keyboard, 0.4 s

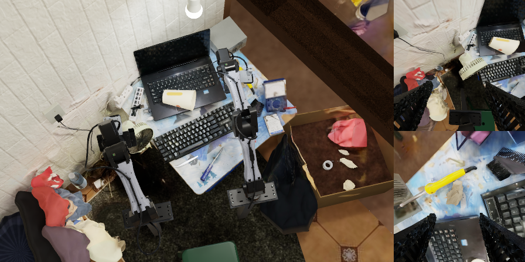R 165 2040 908, 23 95 19, 9 17 -98, 77. L -306 1808 576, -12 85 51, 98 2 20, 93. Camera 2518, 0 95 31, 100 0 0

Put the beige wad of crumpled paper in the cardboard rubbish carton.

R> d3 f1 w9 i1 e1
